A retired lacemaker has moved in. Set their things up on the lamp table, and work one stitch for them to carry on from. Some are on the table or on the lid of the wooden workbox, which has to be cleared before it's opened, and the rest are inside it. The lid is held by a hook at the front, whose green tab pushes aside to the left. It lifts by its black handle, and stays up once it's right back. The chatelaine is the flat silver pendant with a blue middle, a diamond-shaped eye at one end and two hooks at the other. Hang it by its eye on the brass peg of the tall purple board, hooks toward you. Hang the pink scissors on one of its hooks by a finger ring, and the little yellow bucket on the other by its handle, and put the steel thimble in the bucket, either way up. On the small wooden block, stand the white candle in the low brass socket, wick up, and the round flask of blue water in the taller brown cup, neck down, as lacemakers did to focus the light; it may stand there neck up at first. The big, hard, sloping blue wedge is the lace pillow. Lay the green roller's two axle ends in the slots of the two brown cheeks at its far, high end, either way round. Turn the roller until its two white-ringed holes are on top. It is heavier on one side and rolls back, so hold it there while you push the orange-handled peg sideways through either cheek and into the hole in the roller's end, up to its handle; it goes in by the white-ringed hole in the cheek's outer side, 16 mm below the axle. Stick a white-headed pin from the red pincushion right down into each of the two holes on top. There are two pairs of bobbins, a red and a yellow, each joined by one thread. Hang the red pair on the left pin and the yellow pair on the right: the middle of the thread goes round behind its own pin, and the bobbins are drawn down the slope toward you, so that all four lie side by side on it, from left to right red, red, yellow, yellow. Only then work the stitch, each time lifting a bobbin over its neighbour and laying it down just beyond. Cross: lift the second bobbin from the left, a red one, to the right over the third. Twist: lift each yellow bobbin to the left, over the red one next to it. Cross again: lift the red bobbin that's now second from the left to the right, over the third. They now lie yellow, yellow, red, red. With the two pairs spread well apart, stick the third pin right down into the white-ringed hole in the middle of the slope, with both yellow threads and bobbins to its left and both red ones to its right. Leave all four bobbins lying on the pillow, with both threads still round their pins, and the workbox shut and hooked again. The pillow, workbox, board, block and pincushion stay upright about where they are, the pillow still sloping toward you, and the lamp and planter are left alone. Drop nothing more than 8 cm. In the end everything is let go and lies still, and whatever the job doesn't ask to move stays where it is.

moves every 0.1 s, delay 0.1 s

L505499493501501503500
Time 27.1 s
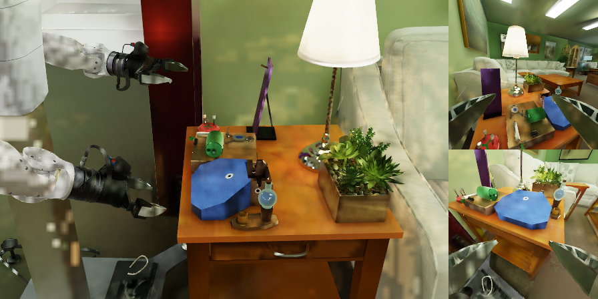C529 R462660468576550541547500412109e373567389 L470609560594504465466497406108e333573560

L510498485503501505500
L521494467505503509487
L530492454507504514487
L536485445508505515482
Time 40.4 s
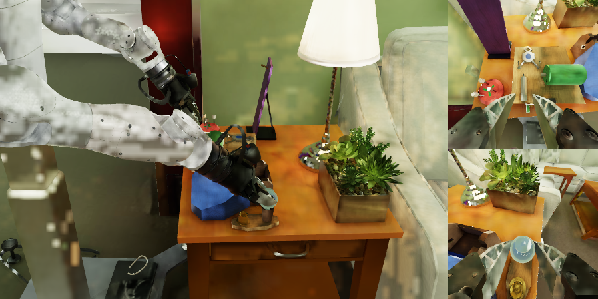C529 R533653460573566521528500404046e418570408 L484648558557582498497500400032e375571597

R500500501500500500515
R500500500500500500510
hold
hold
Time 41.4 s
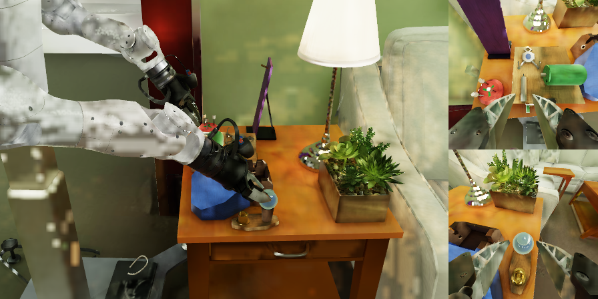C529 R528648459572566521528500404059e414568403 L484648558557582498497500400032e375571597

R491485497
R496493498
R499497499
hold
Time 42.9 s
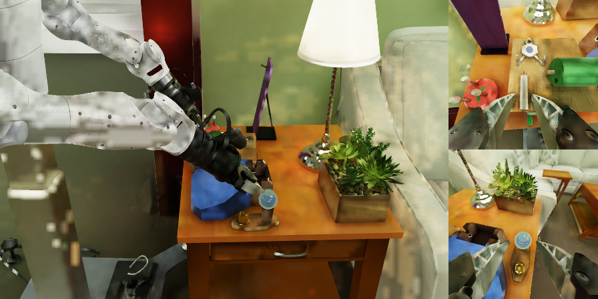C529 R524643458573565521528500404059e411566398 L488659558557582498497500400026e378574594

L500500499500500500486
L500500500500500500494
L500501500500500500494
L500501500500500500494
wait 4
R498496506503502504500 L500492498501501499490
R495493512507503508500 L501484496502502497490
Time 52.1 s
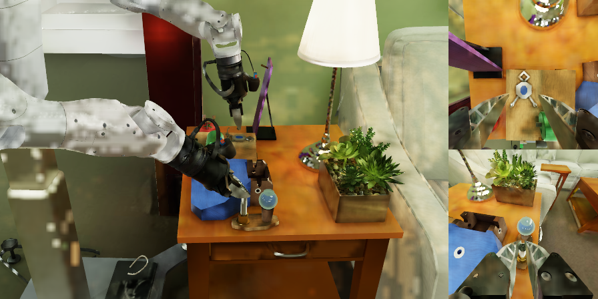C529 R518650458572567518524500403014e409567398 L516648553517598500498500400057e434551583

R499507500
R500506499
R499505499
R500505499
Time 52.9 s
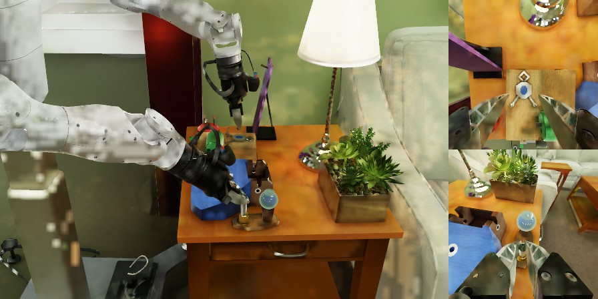C529 R518654458572567518524500403014e410569400 L516648553517598500498500400057e434551583

R500502499
hold
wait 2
R499501499499500501515
R499501499499500501515
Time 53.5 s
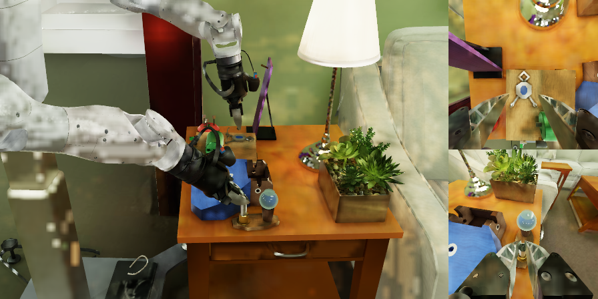C529 R518655458572567518524500403015e410569400 L516648553517598500498500400057e434551583

R500500500500500500512
R502498500
hold
hold
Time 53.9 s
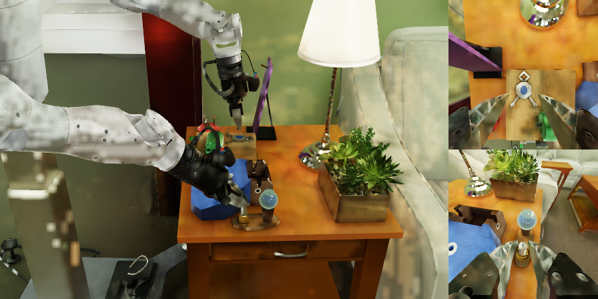C529 R518655458572568518524500403028e409568400 L516648553517598500498500400057e434551583

hold
R494492498
R488485496
R480475496
R475468495
R481473497
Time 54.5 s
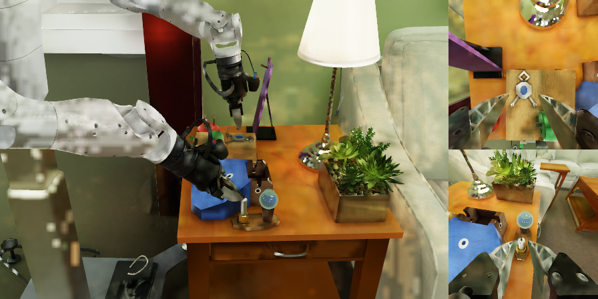C529 R512648456572568517524500403028e406566395 L516648553517598500498500400057e434551583

R488482499
R494493500
R497498500
hold
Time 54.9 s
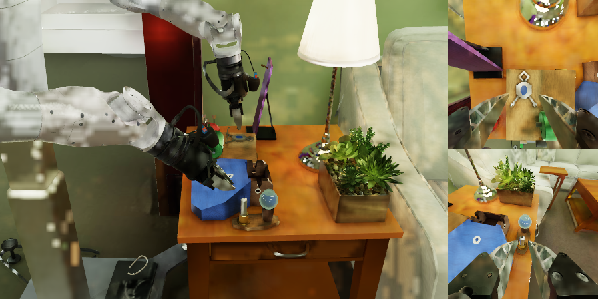C529 R508641455572567518524500403028e403562390 L516648553517598500498500400057e434551583

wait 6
L501511500
L501521500
L498529499
L498531499e507503487
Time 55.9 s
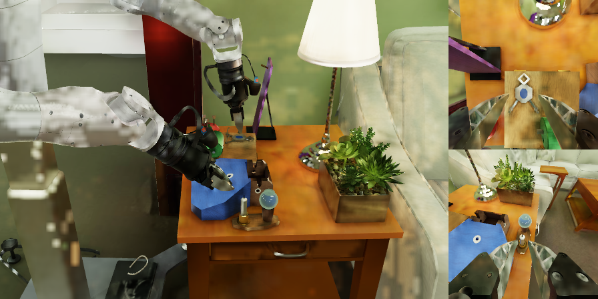C529 R508642455572567518524500403028e403562390 L517652553518598499498500400057e435552581

L498522500e507498490
L500510503
L502502501501500500472
L501501499500501500472
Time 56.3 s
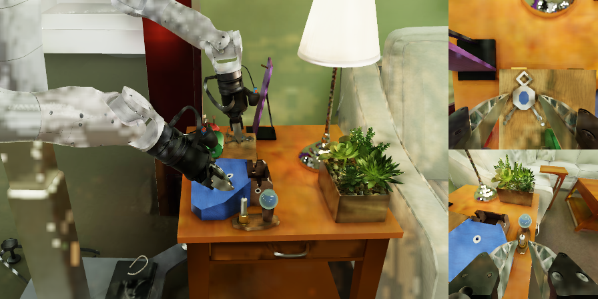C529 R508642455572567518524500403028e403562390 L517660553517599500498500400051e437553578

L500500500500501500483
L500500500500500500490
L500500501500500500490
L500500500500500500490
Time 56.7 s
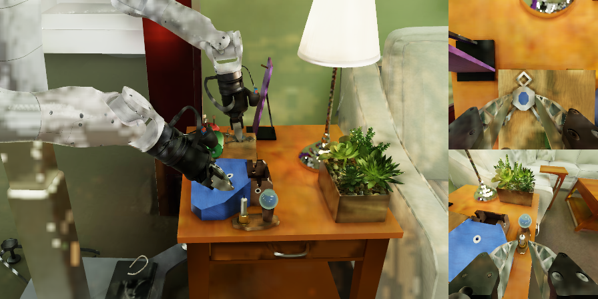C529 R508642455572567518524500403028e403562390 L517660553517598499497500400039e436553579

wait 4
L500491502500500497490
L501482504500500494490
L503467514499500480490
L505456521498500468490
L499454528499501464490
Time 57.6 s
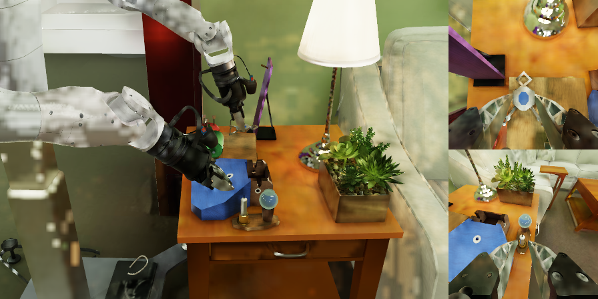C529 R508642455572567518524500403028e403562390 L520649558538592500499501400039e428550591

L497459522498502463490
L496463524498501463490
L494467528499500464490
L497469528499500465490
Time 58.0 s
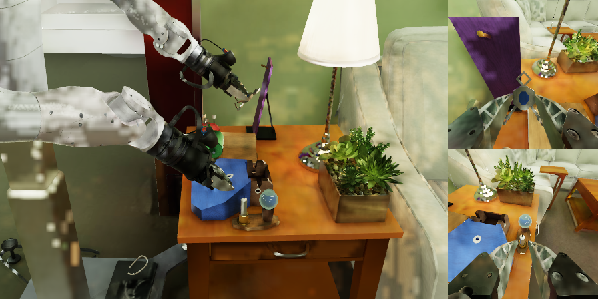C529 R508642455572567518524500403028e403562390 L524629570583556499499500400039e408545608

L499472528499500465490
L504481526499499471490
L508489520500499476490
L512495510500500485490e502528485
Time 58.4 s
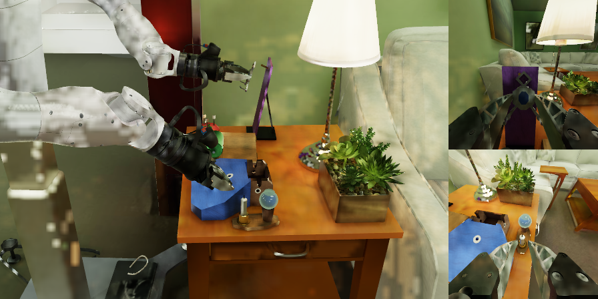C529 R508642455572567518524500403028e403562390 L526615581599511499499499400039e403549608

L512503505500500493490e501523487
L507502504
L502501501
hold
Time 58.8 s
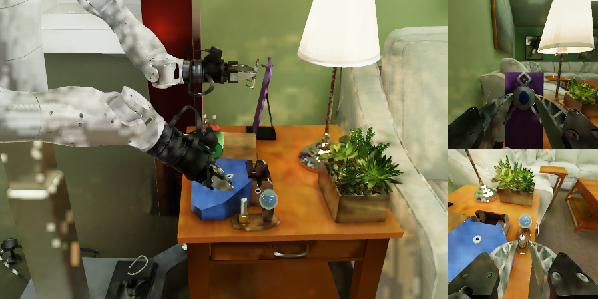C529 R508642455572567518524500403028e403562390 L529615583600500499499500400039e404557604

hold
hold
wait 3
L503502499
L506504499
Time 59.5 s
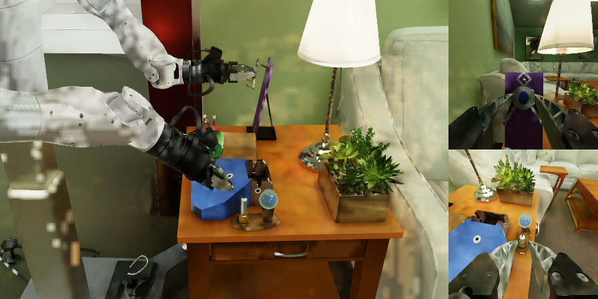C529 R508642455572567518524500403028e403562390 L529615582600500499499500400039e404557604

L509503499499500501490
L511502501
L512501501
L511502501
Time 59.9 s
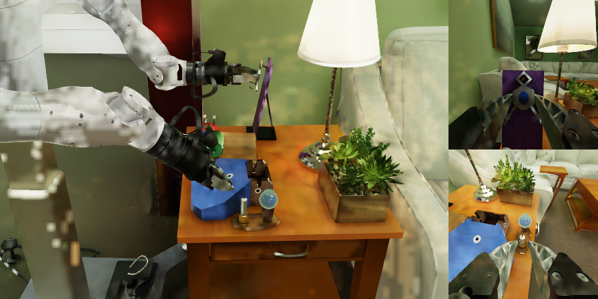C529 R508642455572567518524500403028e403562390 L533617582600501498498499400039e406559602

L510503501e501511492
L510505501e500512491
L506507502
L505507502
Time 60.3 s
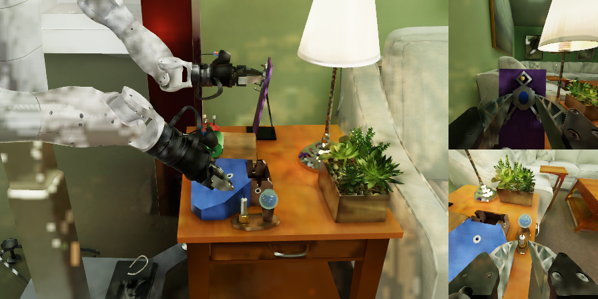C529 R508642455572567518524500403028e403562390 L536618582600501498498499400039e407562599

L503504502
L502501502
hold
hold
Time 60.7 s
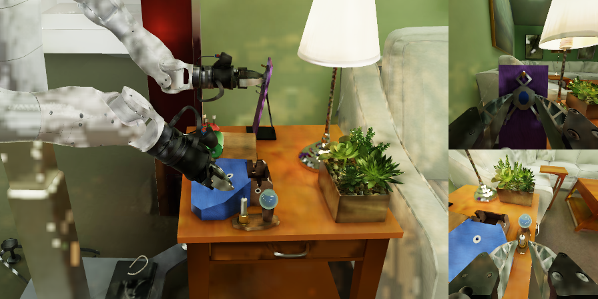C529 R508642455572567518524500403028e403562390 L537620582600501498498499400039e407563598

hold
hold
L501499500500499500515
L500499500500499500515
L500500498500500500511
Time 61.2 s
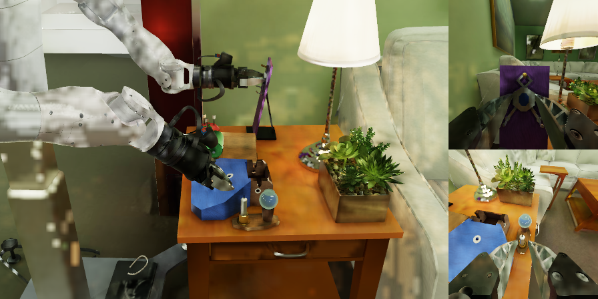C529 R508642455572567518524500403028e403562390 L537619582600501499499499400047e407563598

hold
hold
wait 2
L492499500
L485498500
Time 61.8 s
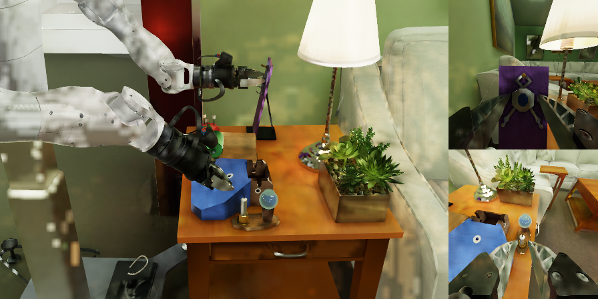C529 R508642455572567518524500403028e403562390 L537619582600501499499499400053e407563598

L476498497
L471497493
L477498492
L485499494e487500504
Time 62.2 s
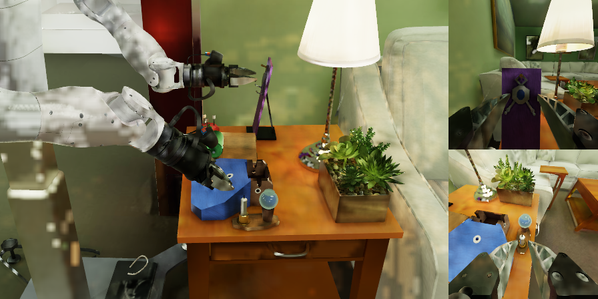C529 R508642455572567518524500403028e403562390 L529618580600501500500499400053e403560602

L493499497e491503501
L497501502
hold
hold
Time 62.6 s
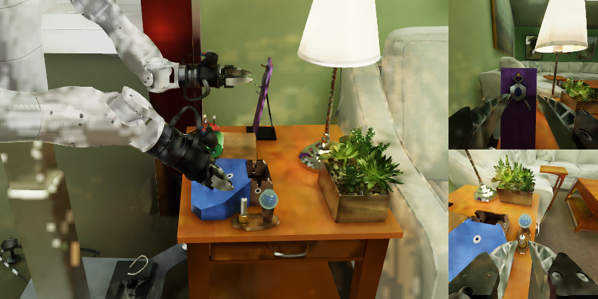C529 R508642455572567518524500403028e403562390 L526617579600501499499499400053e400560603

hold
L494504493500500503505
L488508484500501506505
L476516466500501513513
L466524454501501519511
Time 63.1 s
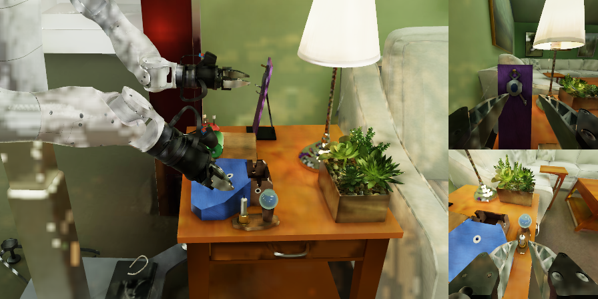C529 R508642455572567518524500403028e403562390 L523620575600508500500499400060e399559604

L461524442500503521517
L460524443500502521512
L461523443500501521518e496510495
L462524442499502521512e498518489
